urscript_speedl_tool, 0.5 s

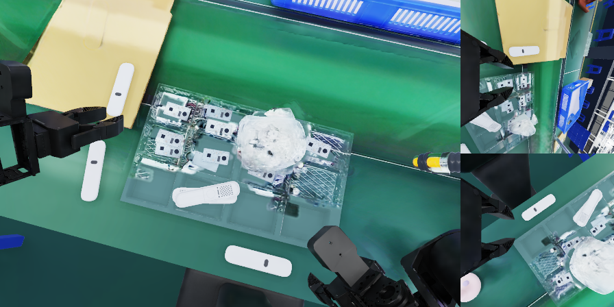R 192 593 -68, -11 99 13, 75 0 66, 49. L -241 544 231, 49 68 54, 86 -26 -44, 48. Camera 692, 1 96 27, 100 -1 0

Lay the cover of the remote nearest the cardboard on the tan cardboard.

speedl(in_tool([-0.079, 0.093, -0.067, -0.09, 0.00, 0.56]), a=5) # right
rq_move(122) # right
speedl(in_tool([-0.125, -0.058, -0.010, 0.37, -0.51, -0.22]), a=5) # left
rq_move(127) # left
